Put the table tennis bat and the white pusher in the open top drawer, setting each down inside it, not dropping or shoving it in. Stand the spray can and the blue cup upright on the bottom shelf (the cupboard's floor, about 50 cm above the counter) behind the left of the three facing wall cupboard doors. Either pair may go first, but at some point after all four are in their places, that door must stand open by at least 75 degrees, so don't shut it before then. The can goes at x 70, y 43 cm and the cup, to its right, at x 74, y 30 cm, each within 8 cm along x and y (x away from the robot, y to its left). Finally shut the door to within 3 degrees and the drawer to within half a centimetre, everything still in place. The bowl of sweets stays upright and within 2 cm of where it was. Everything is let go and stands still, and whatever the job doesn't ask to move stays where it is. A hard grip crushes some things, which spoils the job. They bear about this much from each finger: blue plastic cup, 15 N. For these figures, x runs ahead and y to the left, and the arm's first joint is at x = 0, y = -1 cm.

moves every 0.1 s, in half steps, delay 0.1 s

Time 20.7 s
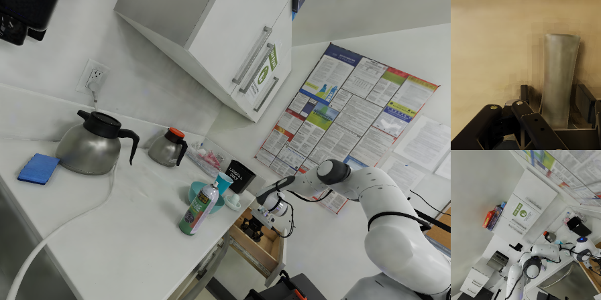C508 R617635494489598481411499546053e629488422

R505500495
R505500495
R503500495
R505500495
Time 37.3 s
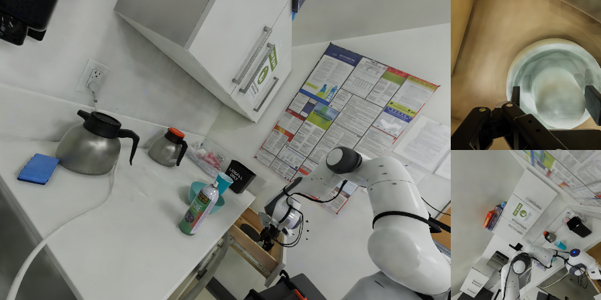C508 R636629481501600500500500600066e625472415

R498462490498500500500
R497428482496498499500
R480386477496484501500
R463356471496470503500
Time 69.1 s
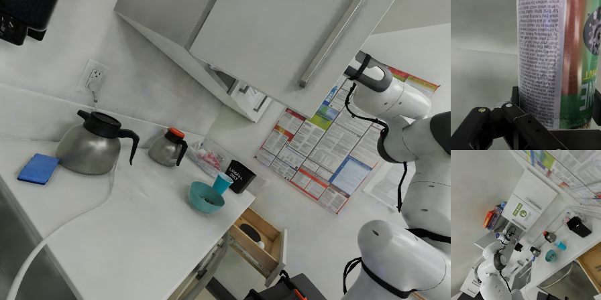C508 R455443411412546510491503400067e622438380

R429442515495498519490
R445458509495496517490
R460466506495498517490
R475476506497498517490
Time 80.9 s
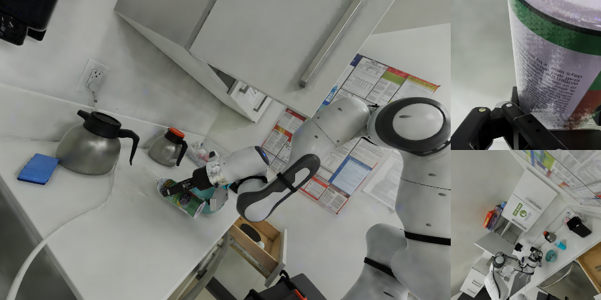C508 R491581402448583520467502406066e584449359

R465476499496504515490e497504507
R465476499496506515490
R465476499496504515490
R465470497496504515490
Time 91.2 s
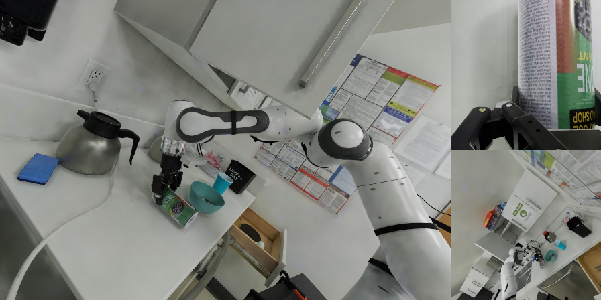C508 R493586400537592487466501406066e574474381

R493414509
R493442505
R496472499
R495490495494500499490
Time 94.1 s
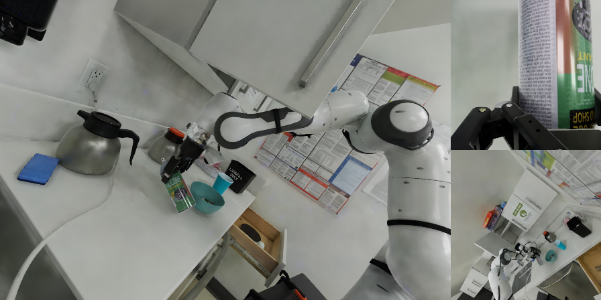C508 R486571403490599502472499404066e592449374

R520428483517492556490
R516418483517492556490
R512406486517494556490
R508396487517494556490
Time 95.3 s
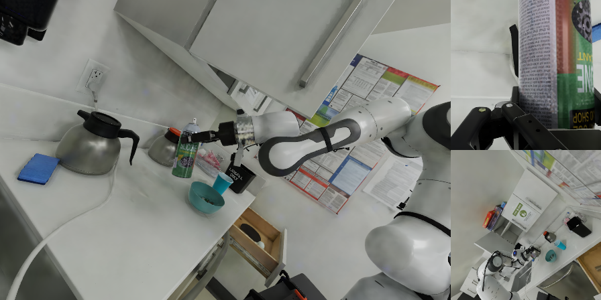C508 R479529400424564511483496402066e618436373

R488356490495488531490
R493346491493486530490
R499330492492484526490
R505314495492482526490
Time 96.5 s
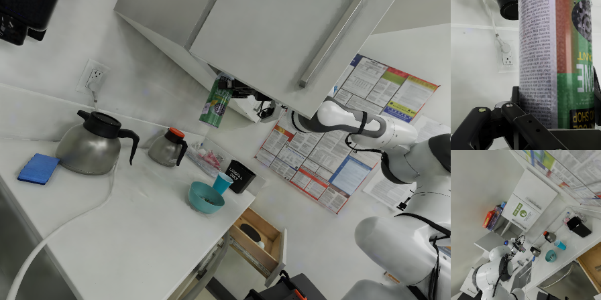C508 R481481399416554494498486401066e647445392

R499332504498498511490e512500498
R487314510503502508490
R487346510506504509490
R476342516509506509490
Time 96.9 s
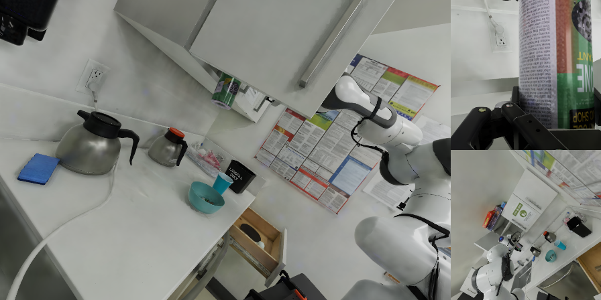C508 R481460399416553492499484401066e648445392

R456346529514510510490
R438334544518512513490
R445360537516510514490
R433386539519510517490
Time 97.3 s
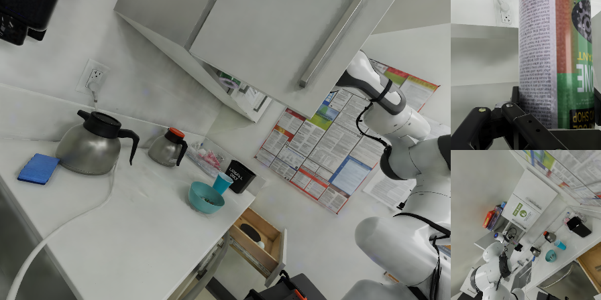C508 R476444403414552497496488401066e643443389

R425410540522512521490
R414418548526512526490
R404426544524510527490
R399430538520510525490
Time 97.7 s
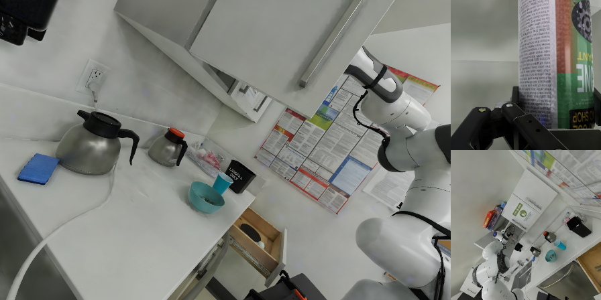C508 R467440407412548503493495400066e634440386

R413434528515508520490
R415442524511504519490
R418450521507500519490
R428456521505500517490
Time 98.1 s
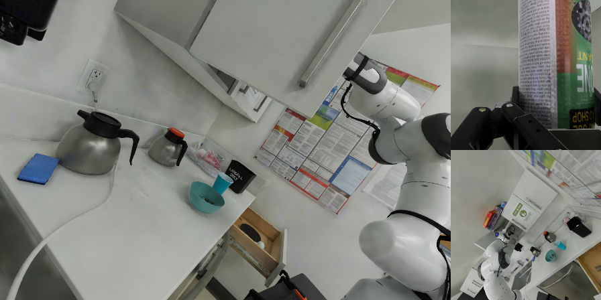C508 R454439410411545508491499400066e621441384

R444474517505500517490
R460486514504500515490
R472492513504500514490
R480490513504500514490
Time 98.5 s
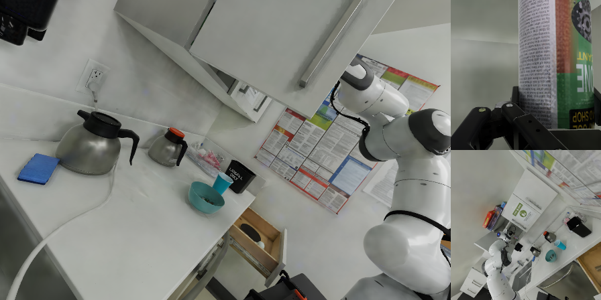C508 R445442411410543508491500400066e614443385

R488488512506500513490
R492494511506500511490
R496500511506500509490
R495506509506500509490
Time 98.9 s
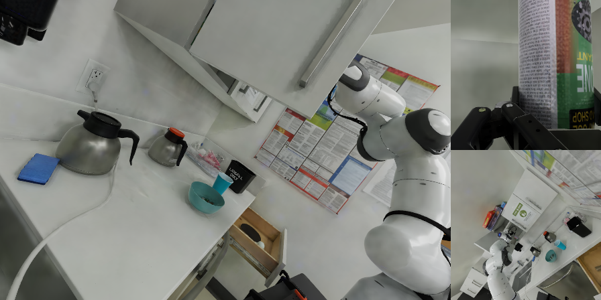C508 R445442411410542508491499400066e613444385

R497512509505502507490
R497514509505502507490
R499516504503502506490
R500520502
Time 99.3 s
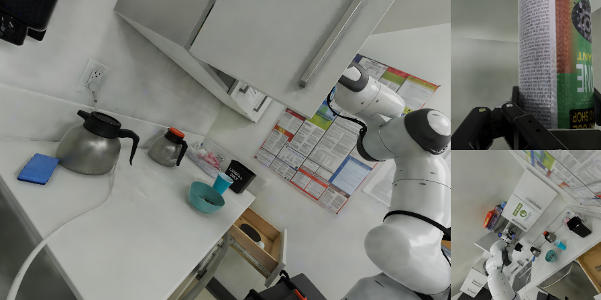C508 R444442412409541508491500400066e613444385

R500520502
R500518502
R500520502
R500518502
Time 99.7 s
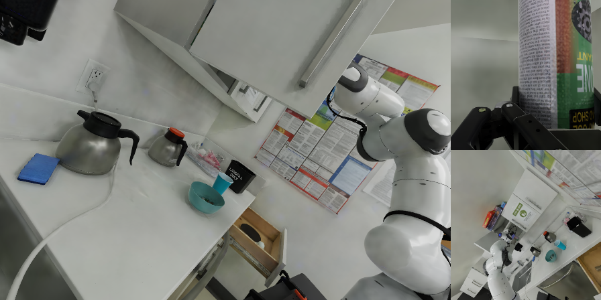C508 R444442412409540508491500400066e613444385

R503518504
R503520504
R503520504
R503520504
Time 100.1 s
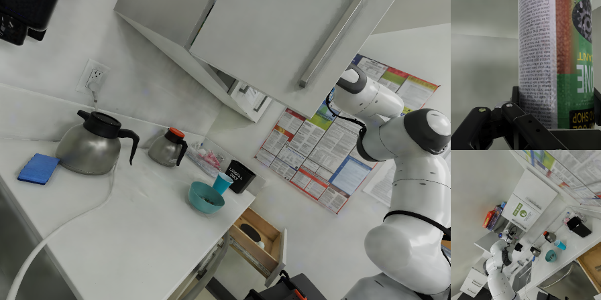C508 R444442412408538509491500400066e613444385

R503520504
R505520503499502496523
R505520503499502496523
R505520503499502496523
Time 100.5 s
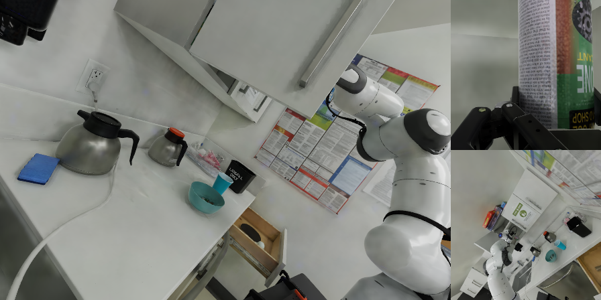C508 R444442412408538509491500400070e613444385

R505512503502502498516
R505494503502502500507
R503484504
R502484502
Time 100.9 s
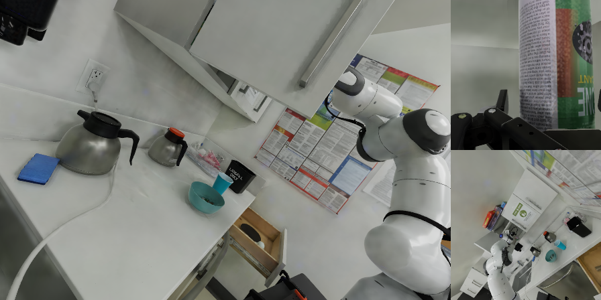C508 R444446412409540509490500400089e613444385

R502484502
R502484500
R502488500
R500492500
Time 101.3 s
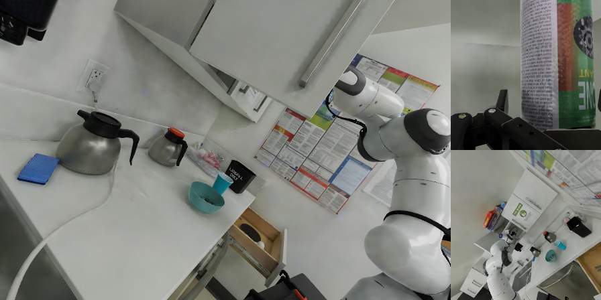C508 R444445412409540510490501401089e613444385

hold
R516502498
R534506495502498502500
R562516494500496502500
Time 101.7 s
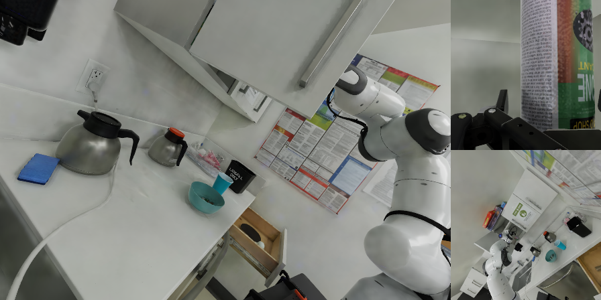C508 R445443412409539510490501401089e614443385

R583530497502494502500
R571534499502494502500
R571544503504492501500
R569550503505490503500
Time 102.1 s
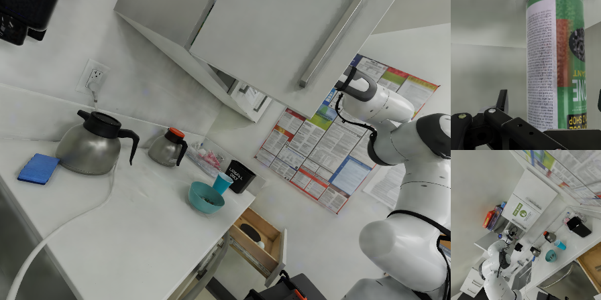C508 R456446414409540509490501401089e625441386

R577552502503488506500
R580554508503488506500
R581556512503486508500
R579554512503486508500
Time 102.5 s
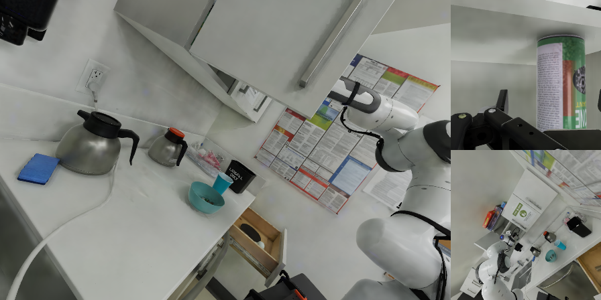C508 R466454416409541509491502400089e634442388

R559538505504486510500
R557538503502486510500
R556540505502488510500
R562546510502488510500
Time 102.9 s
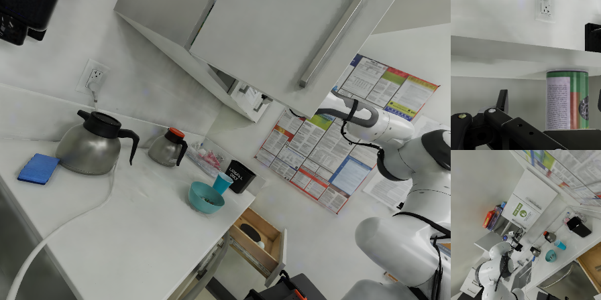C508 R475463420409541507494503400089e643445393

R552534508504490510500
R550536510504490510500
R549538515504492510500
R552546520504492510500
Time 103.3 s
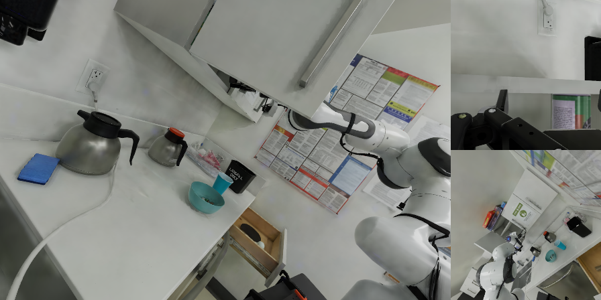C508 R483473424409541505496503400089e651449397

R541538518504492510500
R544540519501494508500
R546542519501494508500
R552550522501494508500
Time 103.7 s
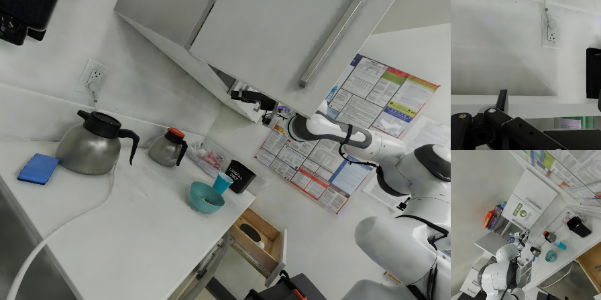C508 R489480429409541505496503400089e656453399

R543538517504494510500
R543538517502496510500
R546540519501496508500
R550548522501498508500
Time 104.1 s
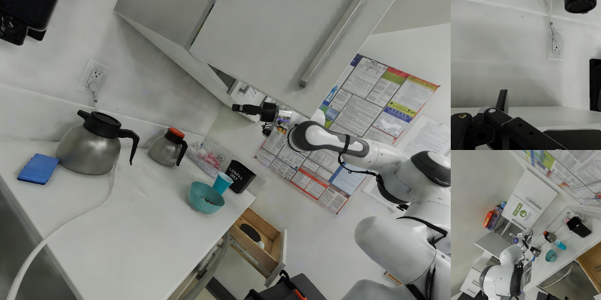C508 R497489434409542505496503400089e662457401

R539536516503496508500
R541540516503498508500
R543542517503498508500
R548550523503498508500
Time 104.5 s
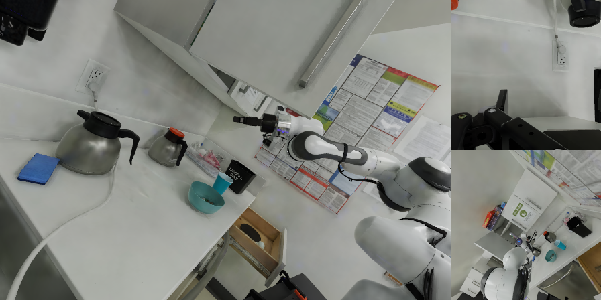C508 R504498438410543506494502400089e667461402

R539538516503498508500
R541538516501498508500
R541542516501498508500
R546550521501500508500
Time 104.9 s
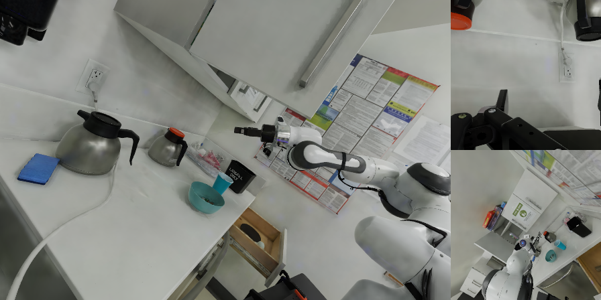C508 R511506443410544507492502400089e671465402

R537538514503498508500
R539538514503498508500
R539540516503500508500
R546550521503500508500
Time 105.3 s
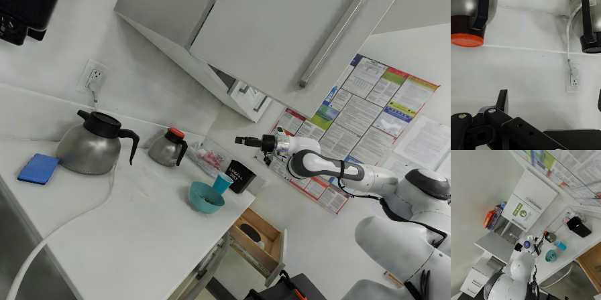C508 R518515448411544509490501400089e676469403

R535538515503500508500
R537540514503500508500
R537542516503500508500
R542550520503502506500
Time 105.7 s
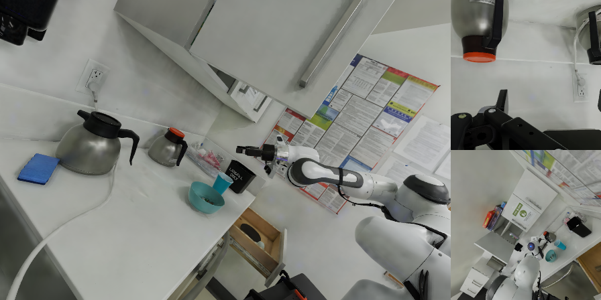C508 R525524452412545511488500401089e680473402

R533538515503500508500
R535538515503502508500
R537542514503502508500e528540500
R542550520503502508500
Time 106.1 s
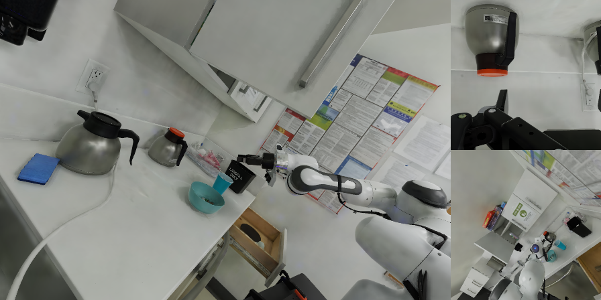C508 R532532457412546513485499401089e684478402

R532538513503500508500
R531538517505502507500
R532540521505502507500e520540501
R537550529505504505500
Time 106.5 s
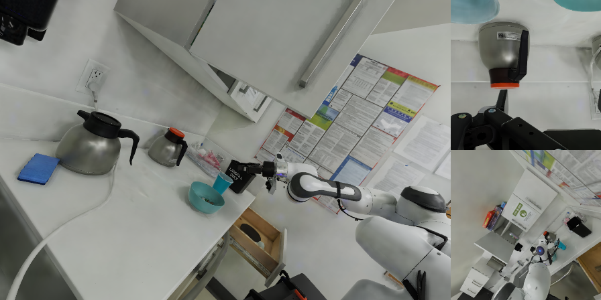C508 R540541462413547516482499402089e688482401

R528538524505504505500
R527542528505504505500
R527546532505504505500
R530556538505506505500
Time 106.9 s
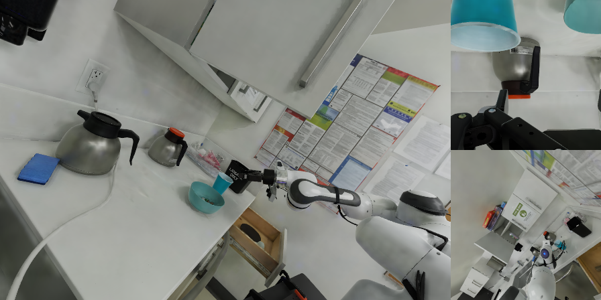C508 R548550466414548519478499402089e691485400

R521544531505504505500
R513550532505504507500
R507556533505502507500
R506568540507502505500
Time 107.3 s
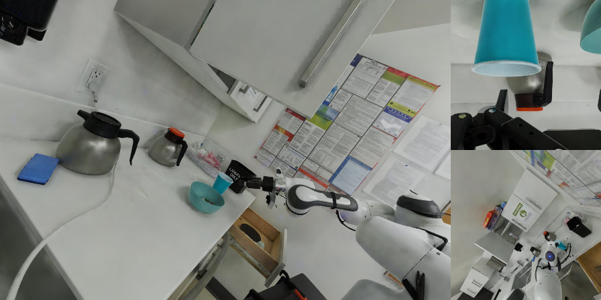C508 R553557471415549522474499403089e692489400

R497556533507502505500
R485560535507500507500
R477560534507500507500e479574536
R473562537507500505500
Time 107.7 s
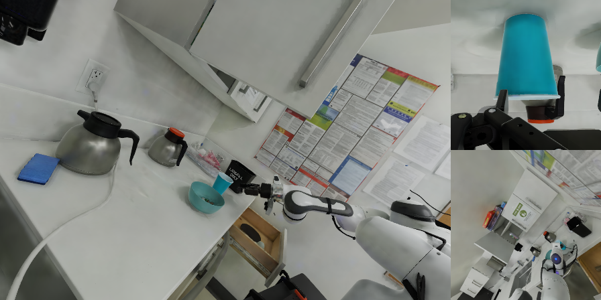C508 R557567476416549524472499404089e693496401

R473560535507500505500
R471542523509498505500
R464532518507498505500
R460526514507496505500
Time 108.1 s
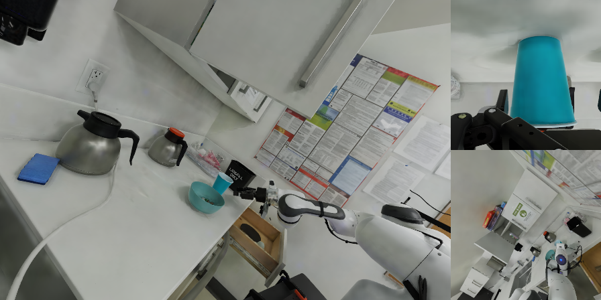C508 R558575480416548526470499405089e691502404

R457526513505496503500
R459526510505496503500
R461526508
R462524506
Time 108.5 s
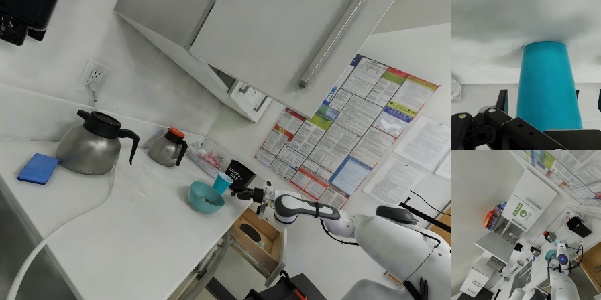C508 R555578483416548526470499405089e689506406

R464524506
R464524504504496501500
R466520501
R469516499
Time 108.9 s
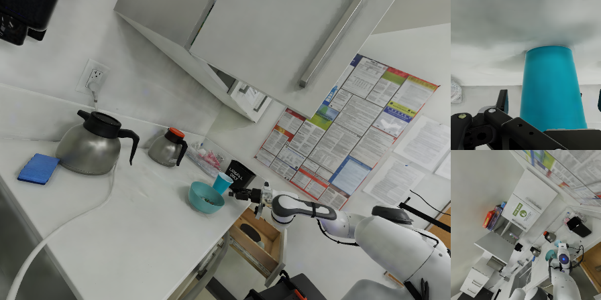C508 R554580484416548526470499405089e688508408

R471512496
R475510496
R475510494
R475510494
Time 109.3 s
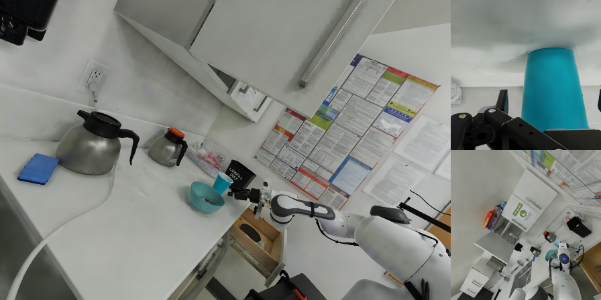C508 R553581485416548526470499405089e687509409

R477508496
R484504499
R492502501
hold
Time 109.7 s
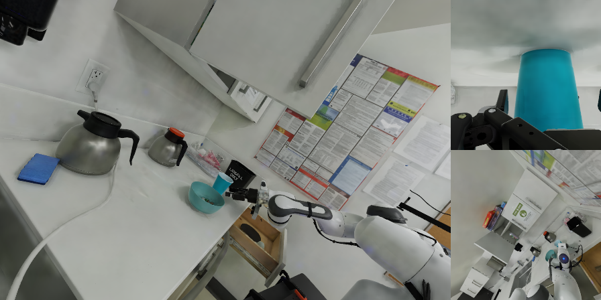C508 R550582484415547525472500404089e685510410

R504498501
R504498499
R504498499
R504498497
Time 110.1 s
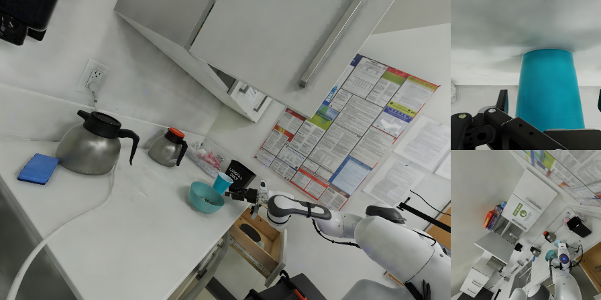C508 R550582484415546525472501404089e685510410

R504498497
R504498497
R504498497
R504498497
R504498497
R504498497
R502498498
R501498496
R499498496
R499498496
R499498496
R499498496
hold
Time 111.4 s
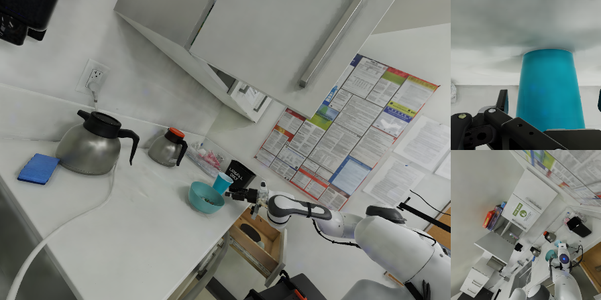C508 R550582484415546525472501404089e685510410

hold
hold
hold
hold
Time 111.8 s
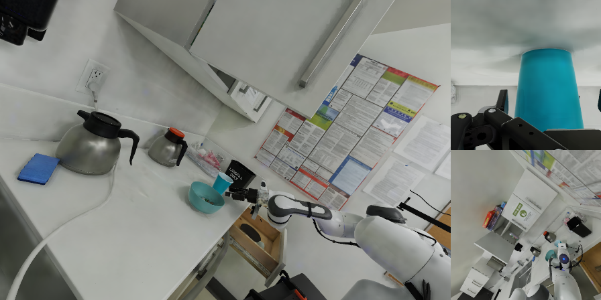C508 R550582484415547525472501404089e685510410

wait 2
R480510511498502500500
R457520523498504500500
R438526528
R422528534
R430524529
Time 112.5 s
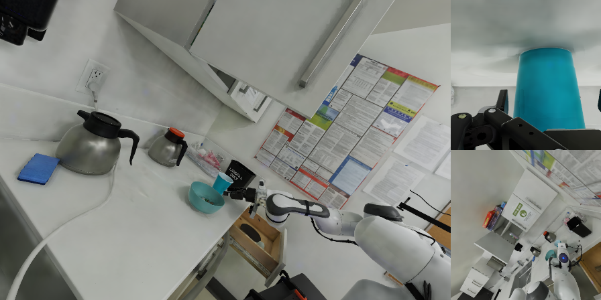C508 R546583484415547525472499404089e682510412

R441520523502500498500
R465516520
R485516519
R495516517500504500493
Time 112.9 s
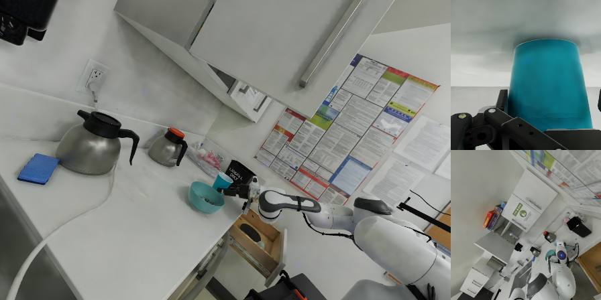C508 R538583486415547524473500404089e675510416

R496516515500504500493
R496516511500502500493
R496516511
R493514509
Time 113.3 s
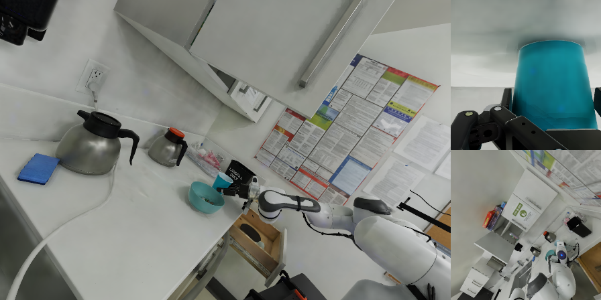C508 R539584486415547525472501404082e674510416

R491510507
R490506504
R492502503
hold
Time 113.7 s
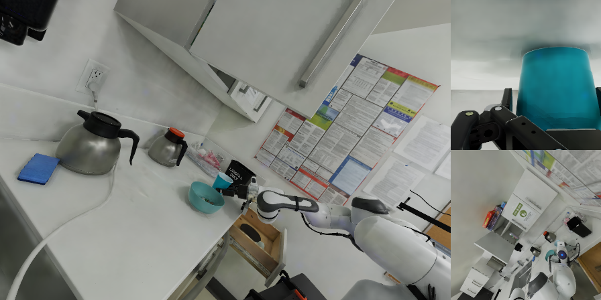C508 R538585487416548525472500404081e673511417

hold
R501484496500502500500
R501470492498502500500
R504462489
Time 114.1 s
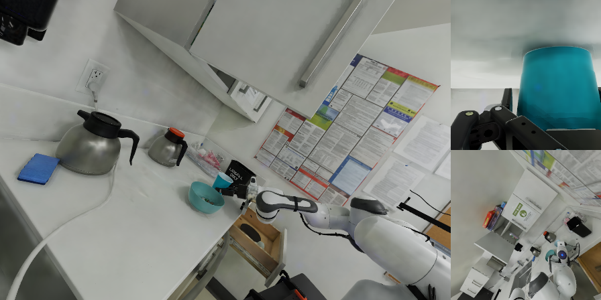C508 R537585488415547526471500404081e673512417

R510456484497498496500
R511454482497496494500
R513456482497496494500
R514450484497496494500
